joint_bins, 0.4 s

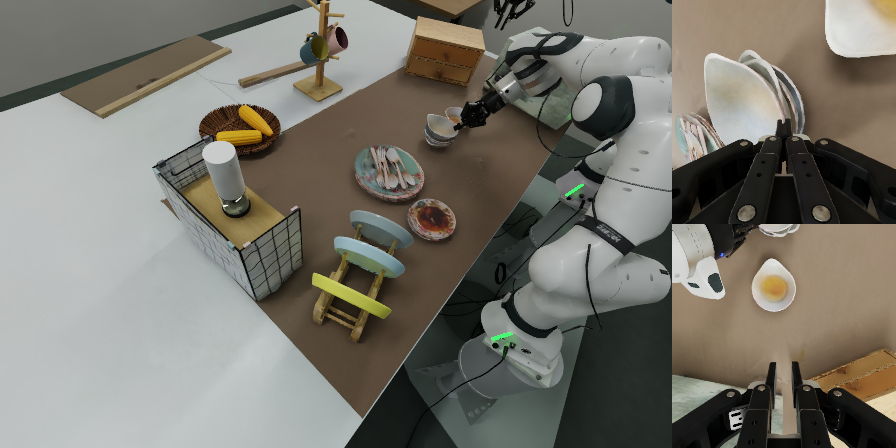R joints 23 6 -15 -84 2 88 -85, 568 -275 348, 0 0 -100, 100 7 0, 17. L joints -55 32 -3 -90 39 106 -30, 490 -65 78, 40 44 -80, -54 -59 -60, 2. Camera 263 988 723, 31 -50 -81, -74 -66 11

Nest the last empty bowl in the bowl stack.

128 128 128 128 128 128 128 47 128 127 128 128 128 127 128 49
